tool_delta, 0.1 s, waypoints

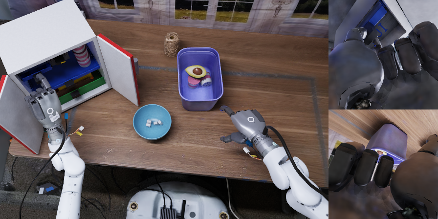R 221 956 412, -22 92 31, -5 31 -95, 92, tips -71 -111 235, -70 -219 234, -22 -139 132, -6 -145 127, 10 -152 120. L -422 849 537, -57 8 82, -11 -99 2, 12, tips -48 158 219, -49 180 220, -24 151 121, -4 154 117, 18 153 117. Camera 1118, 0 90 45, 100 0 0

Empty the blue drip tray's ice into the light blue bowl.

R500500500501500500502t500500500i500501500r500500500 L500500516500500499488t500500500i500500500m500500500r500500500
